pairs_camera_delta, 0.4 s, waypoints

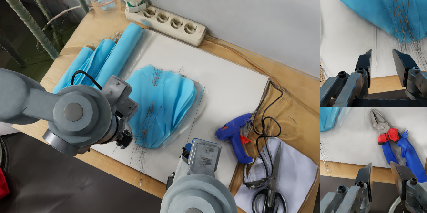R 63 167 661, 6 13 99, 97 24 -8, 27. L -93 76 743, 10 21 97, 84 51 -19, 29. Camera 771, 0 -35 -94

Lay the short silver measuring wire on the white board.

R: position x=+0 y=+0 z=+0 grip=-1 | L: position x=+0 y=-7 z=+10 rotation rx=+0.1 ry=-0.1 rz=+0.0 grip=-12
